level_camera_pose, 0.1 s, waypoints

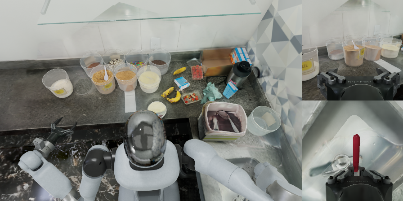R 588 1210 97, 13 98 -12, 72 -1 69, 13. L -497 1019 460, 33 26 91, 94 1 -34, 102. Camera 1390, 0 86 51, 100 0 0
R647802274513598488572499569013 L376755365533526591594501466102

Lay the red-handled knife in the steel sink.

R647812273512598487573500569000
